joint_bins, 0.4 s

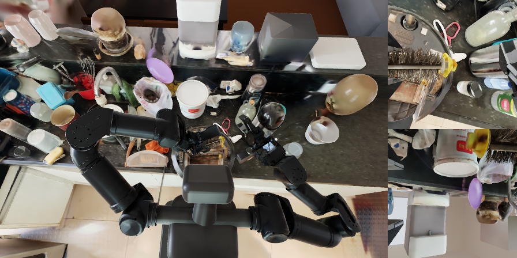R joints 27 -64 -14 -152 29 15 20, 410 -169 323, 82 56 -13, 10 9 99, 65. L joints 48 145 67 -132 132 40 23, 309 -13 261, 26 -44 -86, -93 -36 -10, 33. Camera -9 36 1147, 41 1 -91, 4 -100 1

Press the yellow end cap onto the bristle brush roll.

143 137 108 131 125 110 130 159 134 130 128 115 111 122 132 0
